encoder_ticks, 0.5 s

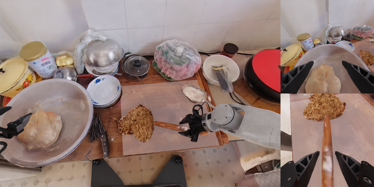R joints -148 15 108 -112 49 9 25, 315 -233 18, 16 50 -85, 95 -31 0, 47. L joints 129 -42 -153 -122 -39 52 -49, 357 401 261, 76 -32 -56, -39 -92 -1, 82. Camera 95 -7 781, 50 -5 -87, -10 -100 0
359,2221,3279,775,2609,2147,2335,47,3520,1572,312,663,1606,2645,1489,82

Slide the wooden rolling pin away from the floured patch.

323,2245,3292,786,2624,2128,2315,0,3520,1572,312,663,1606,2645,1489,82
